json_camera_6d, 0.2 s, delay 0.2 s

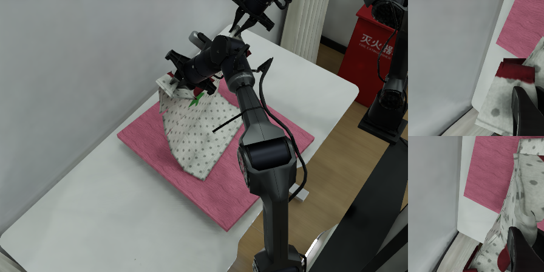R 86 -289 1167, -52 56 64, 79 60 11, 12. L -68 -138 1084, -55 20 81, 73 58 36, 12. Camera 1222, -1 -56 -83
{"right": {"position": [0.086, -0.289, 1.167], "rotation": [0.319, -0.568, 0.759, 0.792, 0.599, 0.115], "gripper": 0.012}, "left": {"position": [-0.068, -0.138, 1.084], "rotation": [0.398, -0.793, 0.461, 0.734, 0.577, 0.358], "gripper": 0.012}}

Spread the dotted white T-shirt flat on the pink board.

{"right": {"position": [0.076, -0.335, 1.110], "rotation": [0.378, -0.577, 0.724, 0.669, 0.711, 0.217], "gripper": 0.000}, "left": {"position": [-0.098, -0.192, 1.040], "rotation": [0.500, -0.740, 0.449, 0.583, 0.671, 0.457], "gripper": 0.000}}
